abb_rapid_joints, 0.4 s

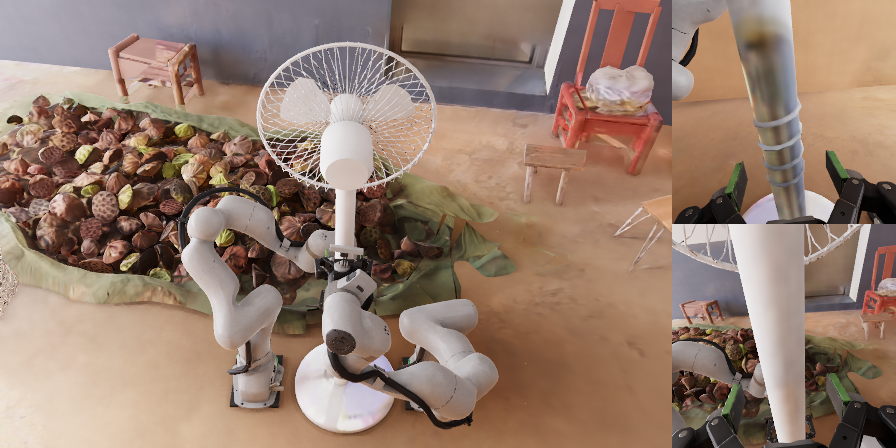R joints 14 -79 43 -98 -9 86 48, -71 0 743, 97 -1 -22, -2 -100 -1, 88. L joints 53 56 -104 -151 -27 98 114, -23 6 358, -100 2 -10, 2 100 0, 87. Camera -1169 -3 1999, 69 2 -72, 2 -100 0
T_ROB_R: MoveAbsJ [14.0,-79.3,43.2,-98.0,-8.9,86.1,48.1], vmax, fine, tool0;
T_ROB_R: g_MoveTo 87.6;
T_ROB_L: MoveAbsJ [52.9,55.7,-104.1,-151.4,-26.7,97.5,114.2], vmax, fine, tool0;
T_ROB_L: g_MoveTo 87.4;

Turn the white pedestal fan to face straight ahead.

T_ROB_R: MoveAbsJ [12.0,-77.9,43.9,-91.3,-8.3,81.3,47.6], vmax, fine, tool0;
T_ROB_L: MoveAbsJ [51.8,55.2,-101.5,-147.3,-24.9,93.7,113.9], vmax, fine, tool0;
T_ROB_L: g_MoveTo 87.2;
